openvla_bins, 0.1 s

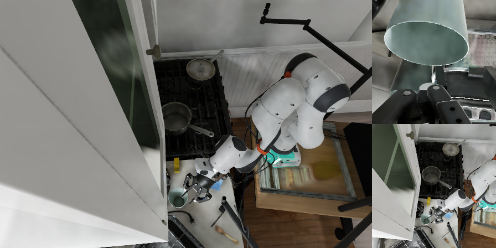R 9 321 922, -55 73 41, 69 67 -26, 38. Camera 1129, 0 -51 -86

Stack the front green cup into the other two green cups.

126 133 133 128 128 128 117
